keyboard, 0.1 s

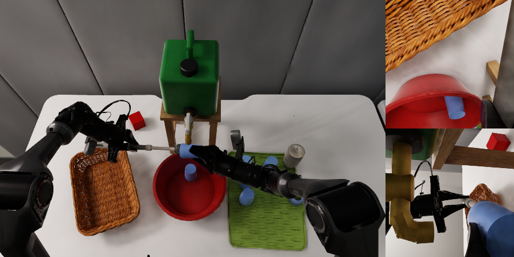R -6 705 366, -85 19 48, 20 98 -3, 38. L -200 748 412, 44 89 8, 15 -16 98, 14. Camera 896, -2 84 54, 100 2 0

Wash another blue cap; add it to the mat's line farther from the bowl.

R> x38 L> d5 r1 s1 x14
